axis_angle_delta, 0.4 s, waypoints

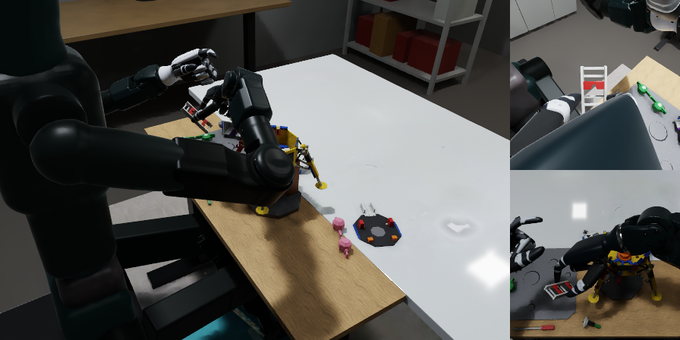R 337 107 230, -50 62 -60, 74 67 8, 30, tips -29 55 214, -22 102 208, -28 67 143, -46 80 131, -69 90 130. L 387 132 356, 4 -91 41, 97 14 22, 53, tips 4 56 219, -1 126 214, 16 74 153, 34 84 140, 58 94 142. Camera -34 -789 747, 42 69 -58, 85 -52 -1

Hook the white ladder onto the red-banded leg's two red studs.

right position: 0.8 0.9 11.3; rotation: 0.77 0.58 -0.28 26.1; gripper: 0.0; middle: 0.0 0.0 0.0
left position: -2.2 7.3 -1.8; rotation: -0.69 0.32 0.64 22.0; gripper: 6.0; thumb: 0.0 0.1 0.0; index: 0.0 0.0 0.0
